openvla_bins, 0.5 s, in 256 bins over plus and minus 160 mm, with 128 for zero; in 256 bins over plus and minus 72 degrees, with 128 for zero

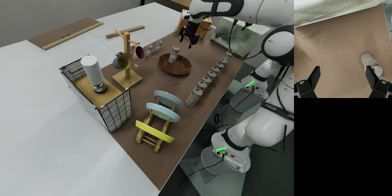R 773 -595 992, -11 58 81, 42 77 -49, 87. L 280 -390 862, -10 56 82, -57 -71 42, 87. Camera 619, 11 -58 -81

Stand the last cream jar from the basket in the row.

128 128 128 128 128 128 254 115 129 136 128 128 128 255
